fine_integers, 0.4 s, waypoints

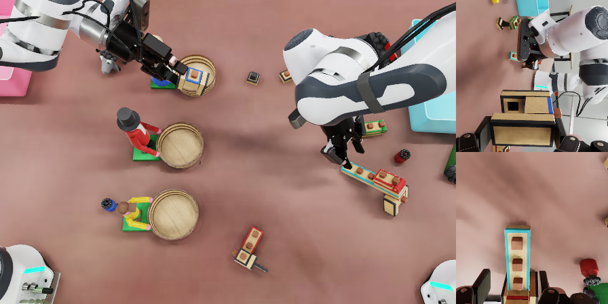R 308 -290 76, -43 -52 -74, 77 -64 0, 52. L 427 132 243, -40 -86 -31, -18 -26 95, 63. Camera -4 -1 896, 36 3 -93, 3 -100 -2
30806,-28979,7623,24224,11433,-9345,5180,42740,13167,24346,18418,-4535,-2614,6349

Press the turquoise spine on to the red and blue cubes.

29052,-30987,4253,24307,11547,-9313,5111,42741,13158,24330,18422,-4530,-2605,2296
